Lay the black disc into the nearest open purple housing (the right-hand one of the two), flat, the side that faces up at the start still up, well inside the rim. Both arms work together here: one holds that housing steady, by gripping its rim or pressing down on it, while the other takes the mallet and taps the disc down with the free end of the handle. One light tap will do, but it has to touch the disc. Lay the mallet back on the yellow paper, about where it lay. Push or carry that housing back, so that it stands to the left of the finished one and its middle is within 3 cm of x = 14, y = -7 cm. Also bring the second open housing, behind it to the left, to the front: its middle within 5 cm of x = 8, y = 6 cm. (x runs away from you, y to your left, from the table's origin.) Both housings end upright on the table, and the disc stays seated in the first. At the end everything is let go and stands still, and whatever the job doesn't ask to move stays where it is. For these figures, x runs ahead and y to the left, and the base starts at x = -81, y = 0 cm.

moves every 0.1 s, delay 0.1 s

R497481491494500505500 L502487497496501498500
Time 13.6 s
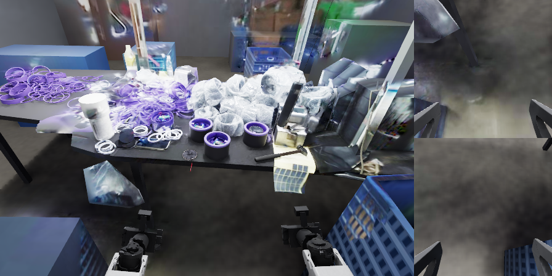C536 R589689364509562578599486499089e580657213 L442692360493563577599514498089e450657210 E500536

R491466480487500510500 L502478492492501495500
R492458472485500510500 L503466493492501494500
R491471488492499506500 L498478498496500497500
R492472478485498507500e644444515 L498481497495501497500
R496459467479498510500e658428524 L501480491491501495500
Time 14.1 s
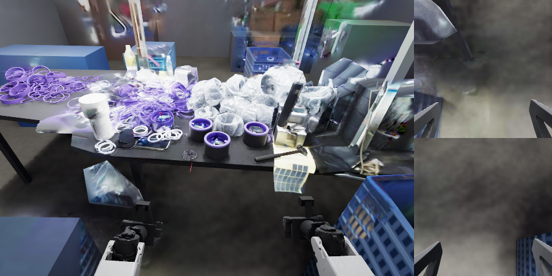C536 R585675360500570571600500500089e590654216 L446680358500571570600505496089e445656213 E500536

R497465467479498509500e643429525 L496482492493501498500e386463513
R493455459474498512500e640426531 L492476490490501499500e373455523
R492451451470499514500e634422534 L494467487487501497500e368445533
R493445444466501516500e644400541 L496460483484502495500e365434541
R495453448469500513494e631401539 L495467482484502496500e380436537
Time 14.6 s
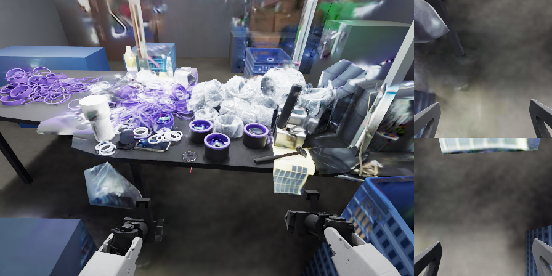C535 R585664360492575565599511499089e617644222 L450675360505574567600499494089e425650219 E500536

R497454446469507514494e646365550 L493462479482502496500e385430541
R500455444468513514500e649338558 L493457476479502495500e390424544
R504456442466520515495e643319562 L494451474478502494500e397421546
R513455438464527516495e635307562 L495446474477503494500e405418547
R525464438464528513492e619319551 L492455477481502496500e418424540
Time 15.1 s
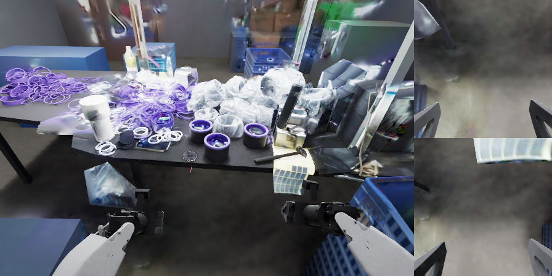C535 R575653359481577561597523502078e638628233 L453665357512581557599491492089e402637228 E500536

R538473438465528510495e605333539 L490465480485502498500e431431533
R547483438466528507500e592347528 L487475484488501500500e444439525
R553490441468528505500e579363518 L486483489492500501500e456449519
R556494445470527503500e567379510 L486488495496499502500e467459514
R556496451474525501500e556395504 L487492501e478470509
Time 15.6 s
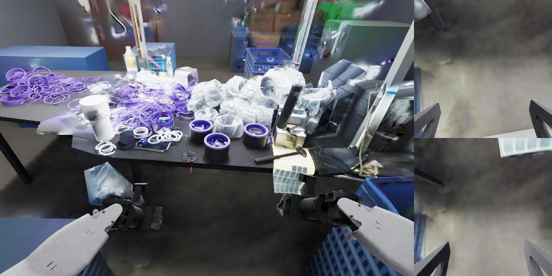C535 R571646353477583551595530493073e654604243 L452657352515588545599488491089e384618238 E500536

R553489454474528503500e546399500 L493484501500503503500
R547482457479531506500e535415488 L501476496498508503500
R540482466480527505500e524429487 L500480497498506502500e490455507
R531481475488521505495e515448483 L499476498499505502500e488448510
R516486490495512502495 L493479501499503503500
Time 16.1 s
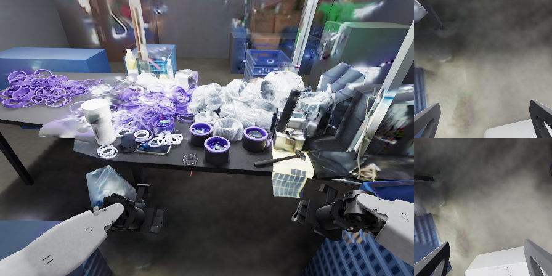C535 R590644339484591538585532459071e669587239 L461656344518590540597489481089e385608238 E500536

R498497492494505502500 L490483506
R492500486494504504500 L498482500499503502500e494456507
R494495489496505504500 L502489494498504501500e493454508
R498497493495505502500 L497488499
R498506491492502500500e492480503 L488484510502498501500e499462503
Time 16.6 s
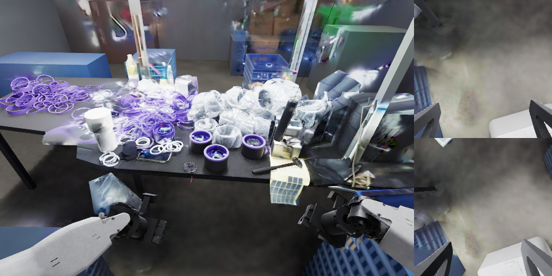C535 R582654342484591538579535450068e658593238 L453665349518590538596491474089e372606247 E500536

R497496490494506504494e491483493 L495481503500502502500e500459504
R496489494495506504494e490481494 L499486497498504502500e502460503
R497494493493505502500e490478498 L495486503e503463502
R496498485494507504500e490482489 L497479502500503502500e502461503
R495494490494507504500e489481493 L496483500499502502500e503462502
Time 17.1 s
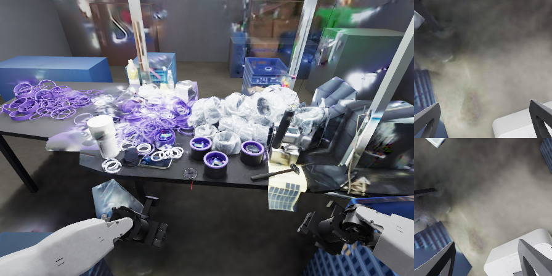C535 R587664338484593533574534442062e662600235 L458673346517591537595494471089e378603247 E500536

R497494493493505502500e489479497 L497487501e505465501
R495495488494505503495e489479493 L499481500499504501500e504463503
R496493491495507504495e488481492 L498484500499504501500e505464503
R497494493493505502500e487479497 L496487503e506466502
R495495487494505503500e488480492 L499481501500503502500
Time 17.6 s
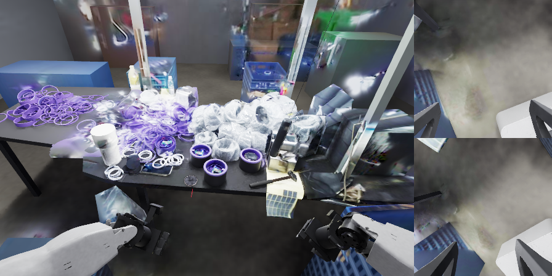C535 R585669338482593532567535434056e656604233 L457677345518592535594494466089e376599249 E500536

R496493491494506504500e486481492 L499485498499503502500e506465504
R497494493493504503500e486479496 L498489500e507466504
R494495487494506504495e486480491 L501480501499504501500e506464506
R495492490494506503495e485479492 L498482502499503502500e507466505
R495498490492504502500e486476498 L497486503
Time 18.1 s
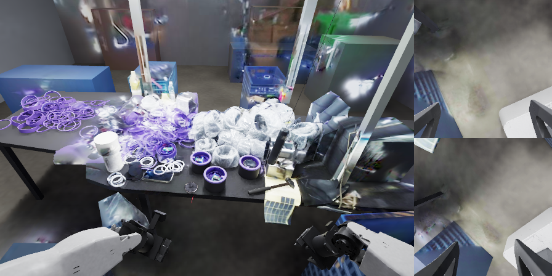C536 R585679338480593530557536426051e651612231 L457686346518593532591496459089e377601255 E500536

R495493489494507504500e484480490 L501482499499504501500e507466504
R495489492493507504500e484479492 L500486497499504502500e507466504
R495488486495509505495e483481483 L501479497498505502500e506463506
R494495485493506504495e483479490 L501480502500503501500e508466506
R494499488490502503500e484476497 L498486505
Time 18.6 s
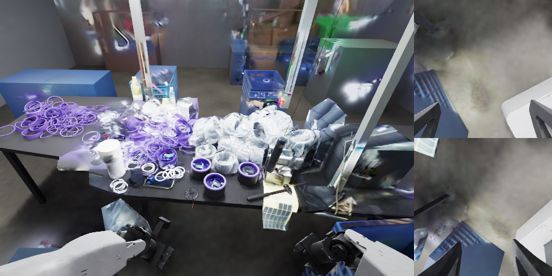C535 R586685333479593529544536418046e646617223 L461691342519594529587497452089e379599256 E500536

R494494488494506504500e482478491 L499483501499503502500e508467505
R496489493495507503500e482477494 L500486496498504502500e509468505
R495493493492503502500e484474500 L498489499e509470503
R493494486494505504494e480477491 L502480502499504501500e509467505
R495489493495506504494e480477493 L499484500499503501500e509468505
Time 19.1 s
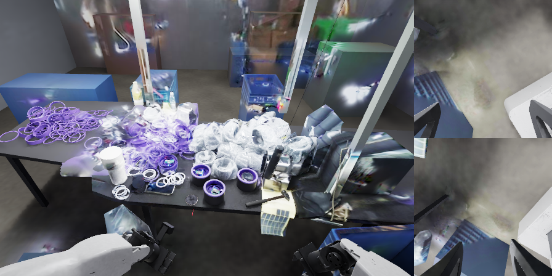C536 R591697336477594524538532413044e647625226 L466702344517595526586499448089e388602261 E500536

R494493493493503503500e482474500 L497488501e510470503
R493494486494506504500e479477491 L500483499499503502500e510468505
R495489492495506504500e479476494 L500486497498504502500e511469505
R494493492493502503500e482473501 L499488502e512472503
R493501490493499502500e487478504 L500491504e510481501
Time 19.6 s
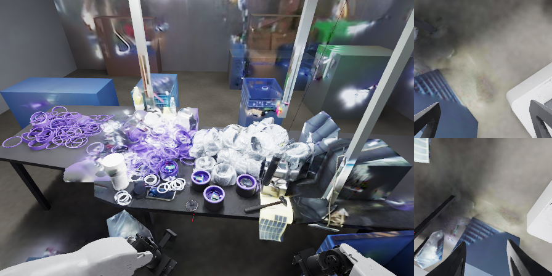C535 R585705331475594522528529408040e634631220 L462708341518595524582499443089e384603263 E500536

R494497496496500501500e491485503 L496495501e506488498
R495496498 L497499495
R496499497 L496501496
R496502495 L496502500
R496503495 L497502500
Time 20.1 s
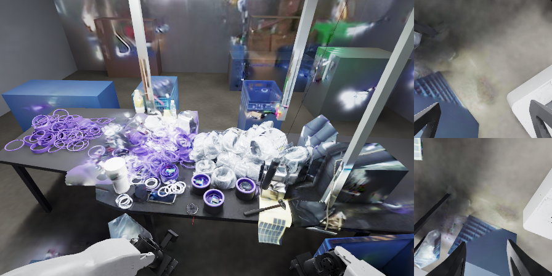C535 R585711331474595520527527408040e633633221 L462714341517595524582500443089e387606263 E500536

R497502496
R499501498
hold
hold
hold
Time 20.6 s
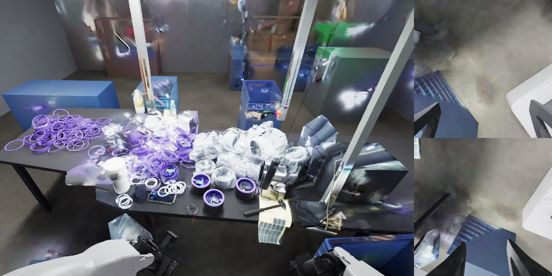C535 R584711331474595519528526408040e633633221 L462715341517596524582499443089e387606262 E500540

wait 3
E500623
E500623
E500578
E500517
hold
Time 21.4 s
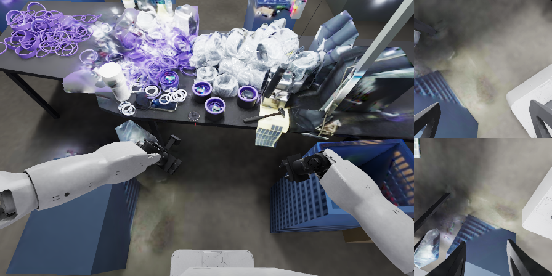C561 R583711323475595520526526407040e630633214 L460714336518596524582499442089e384606259 E500560

hold
B505500501
B510499501
B515499500
B518499500
B520498500
B520498500
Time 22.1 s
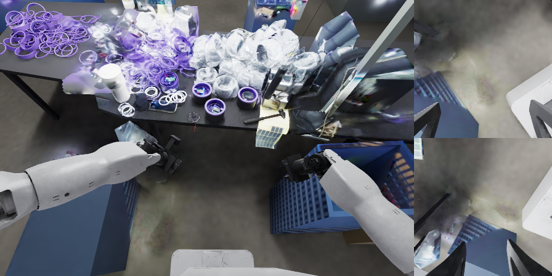C561 R585707325475595520525526407040e631629214 L463710339518596523581499441089e386602262 E500560

B520497500
B520497500
B520497500
B520497500
B520497500
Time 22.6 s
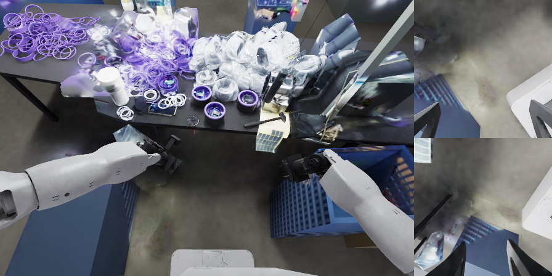C561 R587705331474595519527526407040e635627221 L465708342517596524582499443089e390600264 E500560

B520497500
B520497500
B520497500
B520498500
B520498500
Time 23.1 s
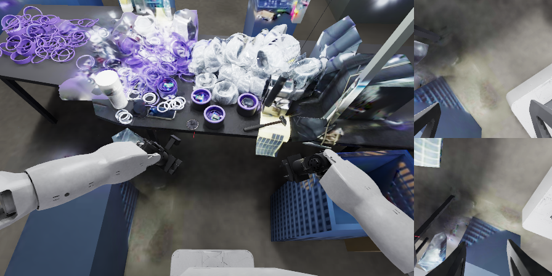C560 R583702330474595519527526407040e631624220 L461705341517596524582499443089e385597262 E500560

B519498500
B519497500
B519497500
B520497500
B520497500
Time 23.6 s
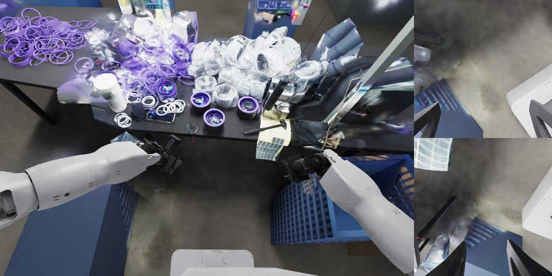C560 R586707329474595519528526408040e635629220 L464710339517596524583499444089e389602260 E500560

B520497500
B520497500
B520497500
B520497500
B520497500
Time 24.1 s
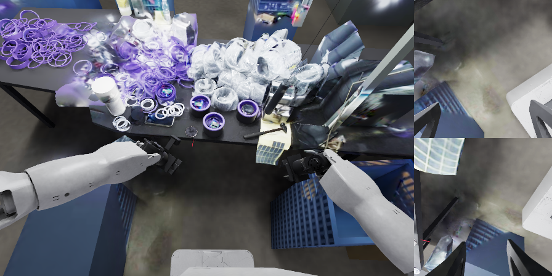C560 R585708328474595520527526407040e633630217 L463711339518596524582499442089e387603262 E500560

B520497500
B520497500
B520498500
B520498500
B520498500
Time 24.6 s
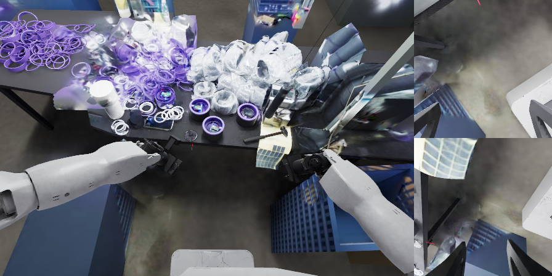C560 R584703325474595520527526407040e632625215 L462706337518596524582499442089e387598259 E500560

B520497500
B519497500
B519497500
B519497500
B520497500
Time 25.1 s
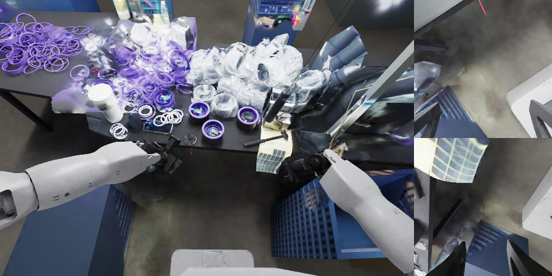C560 R584708329474595520527526407040e631630218 L461711340518596524582499442089e386602263 E500560

B520497500
B520497500
B520497500
B520497500
B520497500
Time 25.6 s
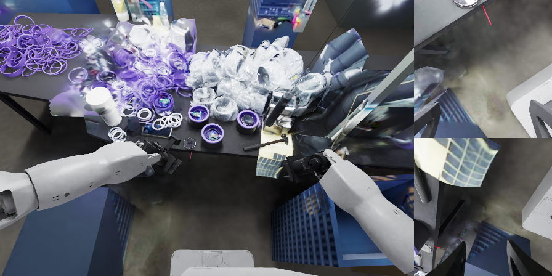C561 R583709325475595520526526407040e630631215 L461712338518596524582499442089e385604260 E500560

B520497500
B520498500
B520498500
B520498500
B520497500
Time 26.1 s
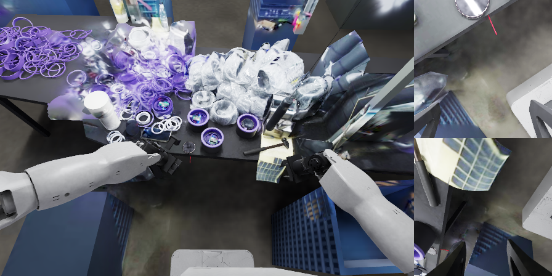C560 R585708329474595519527526408040e634631219 L463712340517596524582499443089e388603261 E500560

B520497500
B520497500
B519497500
B519497500
B519497500
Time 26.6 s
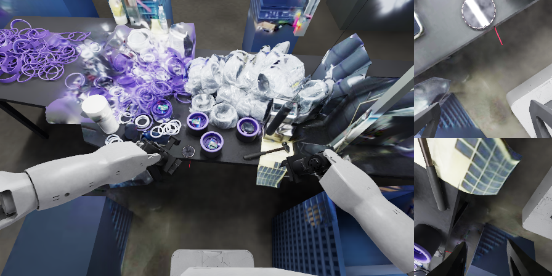C560 R585707329474595520527526407040e633629219 L463711341518596524582499442089e387602263 E500560

B520497500
B520497500
B520497500
B520497500
B520497500
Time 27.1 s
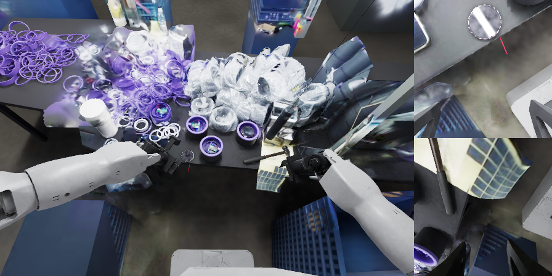C560 R584708329474595520527526407040e631630219 L462711341518596524582499442089e386602264 E500560

B520498500
B520498500
B520498500
B520497500
B520497500
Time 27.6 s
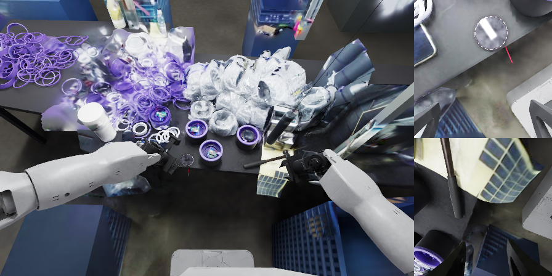C561 R585707327474595520527526407040e632629217 L463710339518596524582499442089e387602261 E500560

B520497500
B520497500
B520497500
B515498500
B510498500
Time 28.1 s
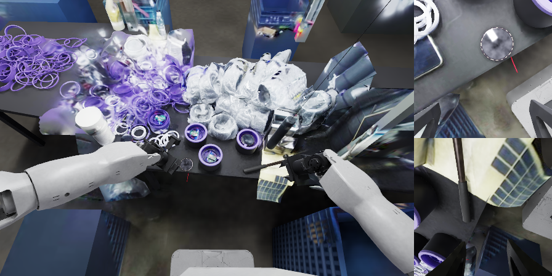C560 R587707329474595519527526407040e634629218 L464710340518596524582499443089e389602262 E500560

B505498500
hold
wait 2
L509510504499503501500
L518521509498506502500
L524523510498507502500
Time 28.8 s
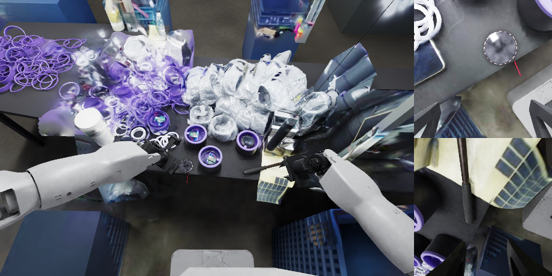C560 R586707328474595519527526407040e634629218 L464715341516596522580501440089e392604264 E500560

L530521511497507502500
L528521512497507502500
L524520513498507502500
L519520510498505502500
L514520507498504502500
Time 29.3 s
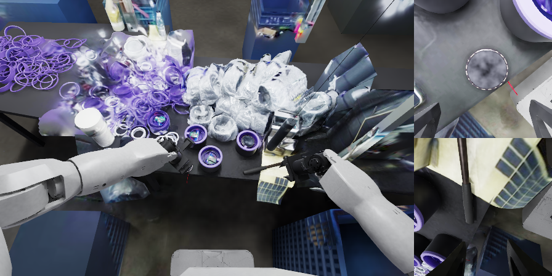C560 R587707328474595519527526407040e634629218 L477726345516597516573499431089e406610273 E500560

L511519505499503501500e523514503
L509513504500502500500e517513498
L505512499
L502514494
L500512496
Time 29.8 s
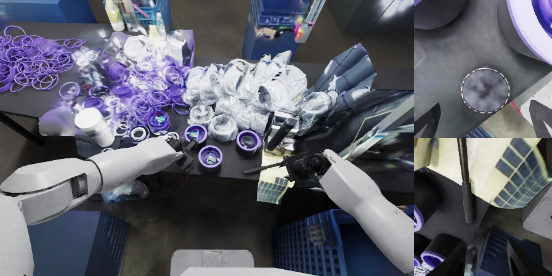C560 R587707328474595519527526407040e634629218 L480733348515598515571500429089e414615274 E500560

L500509499
L503507499
L503507499
L503508498e508508495
L502507498e507508495
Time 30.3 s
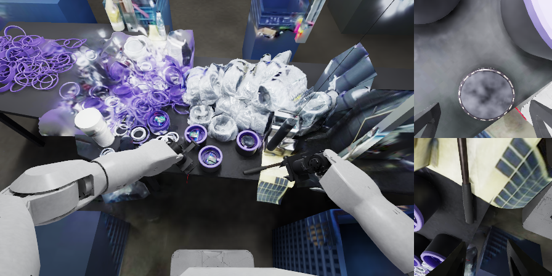C560 R587707328474595519527526407040e634629218 L479737349515598516570501429089e417617274 E500560

L501505495
L501502494
L501500497
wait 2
L501502497
L502504496499501501500
L503506494
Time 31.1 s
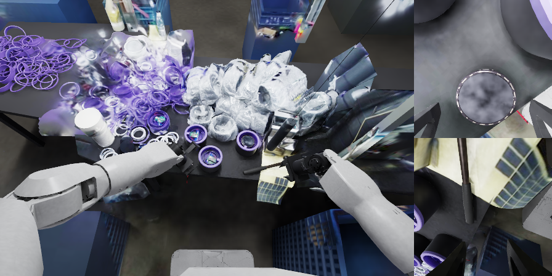C560 R587707328474595519527526407040e634629218 L479739348514598515570501429089e418619273 E500560

L504504495
L503504498
L500506500
L500505500
L502504499
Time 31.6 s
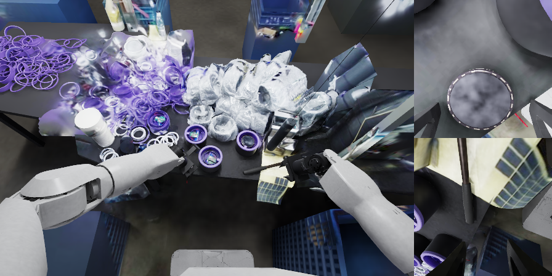C560 R587707328474595519527526407040e634629218 L480742346514598514570500429089e421620273 E500560

L502505499
L502505500
L502505500e506506496
L500500500
L500500500
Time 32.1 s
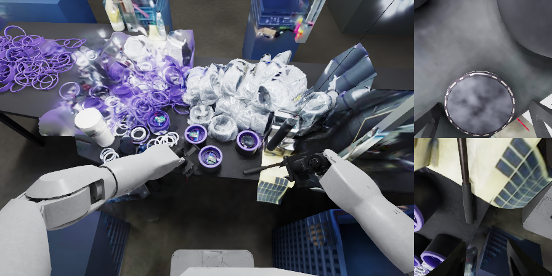C560 R587707328474595519527526407040e634629218 L480743347514598514570500429089e422621273 E500560

hold
hold
L500500499500500500468
L500500500500500500468
L500500499500500500482
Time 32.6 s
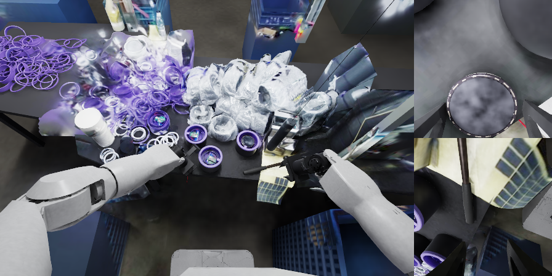C560 R587707328474595519527526407040e634629218 L480743347514598514570500429065e422621272 E500560

L500499499500500500493
L500499499500500500493
L500500500500500500493
L500476499499507500490
L500453499499513500490
L500438505500516500490
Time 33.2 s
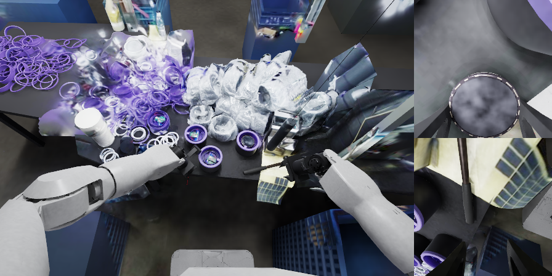C560 R587707328474595519527526407040e634629218 L482739341516598509562497422065e419618274 E500560

L498433518503516500490
L513446518503518500490
L526460515502518500490e502485516
L541477512501516500490e519500514
L548490506500513499490
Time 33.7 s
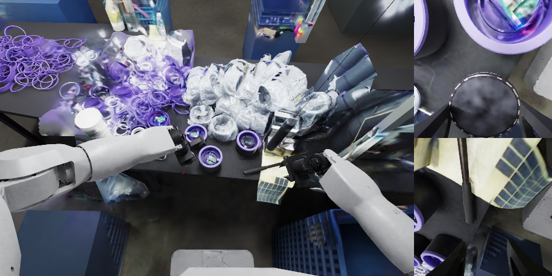C560 R587707328474595519527526407040e634629218 L487716350517598509537502407065e412606281 E500560

L544497503499511499490
L529495506500508499490
L518497511502505500490e515508502
L512500512502503500490e514511498
L513506505
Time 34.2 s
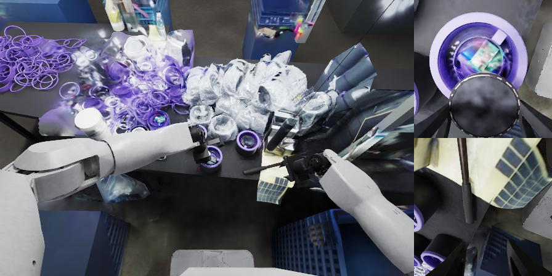C560 R587707328474595519527526407040e634629218 L502716353519598507524503403065e422609285 E500560

L515508495498502500490
L514503499
L513499503500502499490
L511498506e509506498
L506499506e508507497
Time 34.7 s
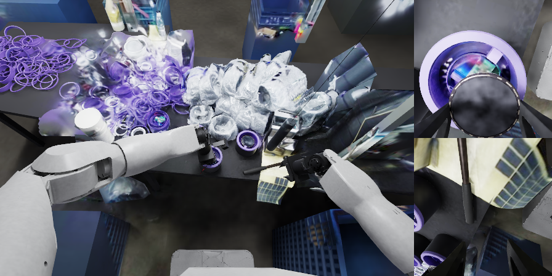C560 R587707328474595519527526407040e634629218 L508719351519598504521500402065e427612285 E500560

L506500504500501500490
L506503499
L506499501
L505496503
L502496502
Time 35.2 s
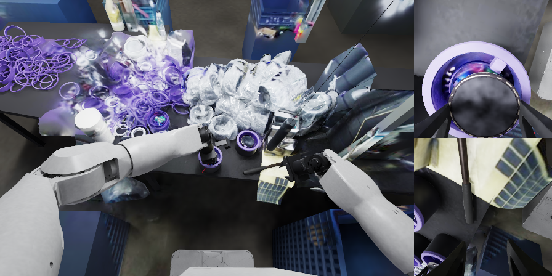C560 R587707328474595519527526407040e634629218 L510721351519598503520499402065e430614285 E500560

L501496503
L500496503
L500496503
L500497502
L500497501
L500498501
hold
hold
L500498501
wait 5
L499500502
L498501505501500499490
L496502507
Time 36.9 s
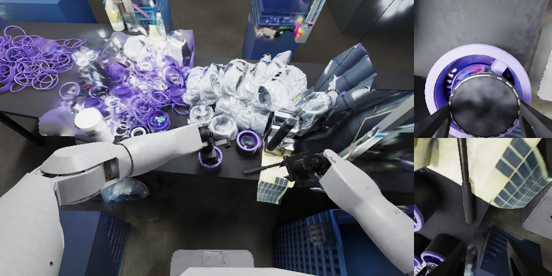C560 R587707328474595519527526407040e634629218 L509721352520598503520499402065e431614285 E500560

L498504504
L500507501
L502505499e505507495
L502505498e505507494
L501509495
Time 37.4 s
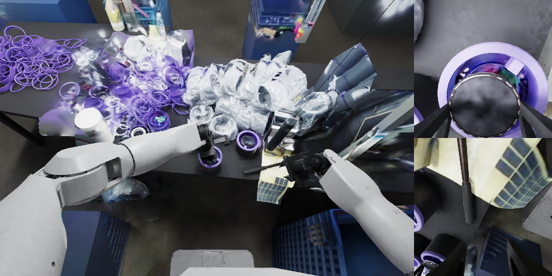C560 R587707328474595519527526407040e634629218 L509721355520598506520501402065e432615285 E500560

L500510495
L501508496
L501507497
L501507498
L501507497
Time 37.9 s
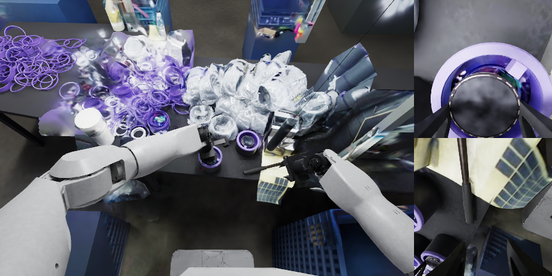C560 R587707328474595519527526407040e634629218 L509725355521598505520501402065e434616284 E500560

L501507497
L500505497
L500503498
hold
hold
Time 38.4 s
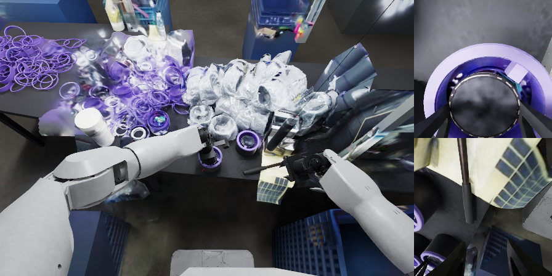C560 R587707328474595519527526407040e634629218 L509727354521598504520500402065e435617283 E500560

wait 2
L500501498500500501514
L500500499500500501507
R503507506 L498498499
R506516512 L496495500
R507520517500501500500e478513509 L496480501
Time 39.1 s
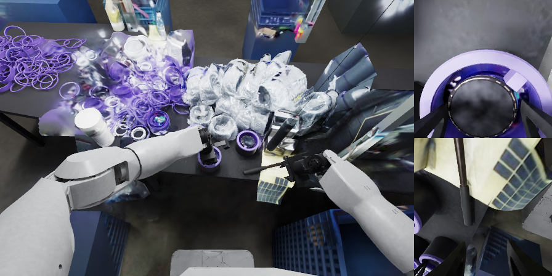C560 R588712328474595518527525407040e632631219 L509727354520598504520500402072e434617283 E500560

R506517520e474515509 L495468501
R501518517500502502500 L494470507501494499493
R501520515 L492478513501487498493
R506519518501501500500 L491492510500483498489
R507517520501502500500e476510515 L489502504499482499492
